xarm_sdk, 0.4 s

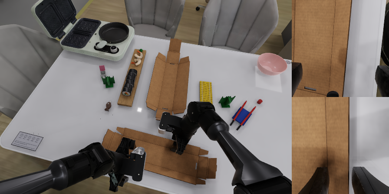R 358 -57 20, -13 22 -97, 99 -5 -15, 25. L 238 88 66, 23 -23 -95, -97 2 -24, 83. Camera 105 -3 695, 54 12 -83, 22 -97 0
right.set_servo_cartesian([357.8, -57.1, 20.0, -171.3, -11.9, 85.5])
right.set_gripper_position(259)
left.set_servo_cartesian([238.1, 87.7, 65.8, -165.6, -12.5, -94.5])
left.set_gripper_position(850)

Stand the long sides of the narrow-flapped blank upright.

right.set_servo_cartesian([358.1, -58.2, 19.5, -171.2, -11.8, 85.3])
right.set_gripper_position(209)
left.set_servo_cartesian([238.2, 87.7, 65.8, -165.6, -12.5, -94.6])
